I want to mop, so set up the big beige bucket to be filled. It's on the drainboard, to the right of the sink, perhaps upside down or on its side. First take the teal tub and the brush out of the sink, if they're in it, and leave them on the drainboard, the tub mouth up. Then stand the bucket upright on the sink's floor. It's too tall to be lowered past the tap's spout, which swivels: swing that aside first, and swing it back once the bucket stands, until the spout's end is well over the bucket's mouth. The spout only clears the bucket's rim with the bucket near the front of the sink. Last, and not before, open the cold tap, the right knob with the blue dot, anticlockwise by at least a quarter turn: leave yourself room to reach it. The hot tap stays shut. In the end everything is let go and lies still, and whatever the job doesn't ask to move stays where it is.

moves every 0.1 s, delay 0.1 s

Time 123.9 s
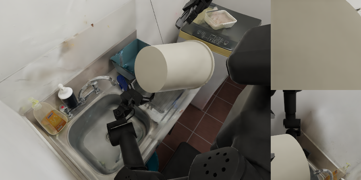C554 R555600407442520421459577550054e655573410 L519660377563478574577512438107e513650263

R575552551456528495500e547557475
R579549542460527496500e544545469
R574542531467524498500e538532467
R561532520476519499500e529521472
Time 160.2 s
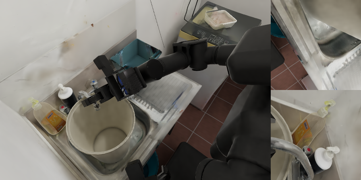C554 R454640334419559497537555575044e571622381 L517677278508574566590466526107e587642213

R508493500
R507492503
R508491507
R508489509
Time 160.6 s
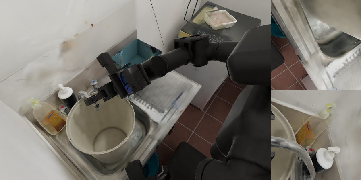C554 R458637335420559495536555576050e573619386 L517677278508574566590466526107e587642213

R505490507e503490511
R506491506e503488511
R507489508
R508489509
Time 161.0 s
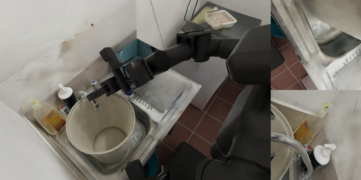C554 R460635338420559495536555575050e575617389 L517677278508574566590466526107e587642213

R506491507
R506491507501500501505
R507490507501500500505
R508489508
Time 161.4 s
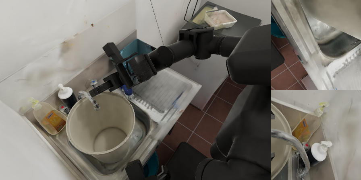C554 R463632341420559496536555576053e577616392 L517677278508574566590466526107e587642213

R506490507
R503494503e503492507
R501497500e501493504
R501497499
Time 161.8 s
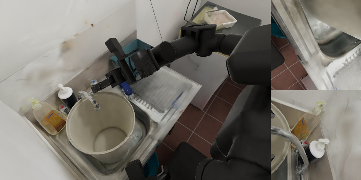C554 R465630344420560496536554576055e579614395 L517677278508574566590466526107e587642213

R501498499
R500498499
hold
hold
hold
